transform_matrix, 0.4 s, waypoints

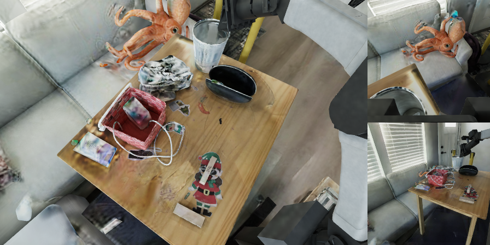R 584 -221 128, 81 -9 -58, -18 -98 -11, 31. Camera 255 230 545, 34 -30 -89, -65 -76 1
matrix: 0.561 -0.184 0.807 0.584 -0.195 -0.977 -0.087 -0.221 0.805 -0.109 -0.584 0.128; gripper: 0.031

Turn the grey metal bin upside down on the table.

matrix: 0.561 -0.175 0.809 0.586 -0.190 -0.979 -0.080 -0.217 0.806 -0.108 -0.583 0.127; gripper: 0.014
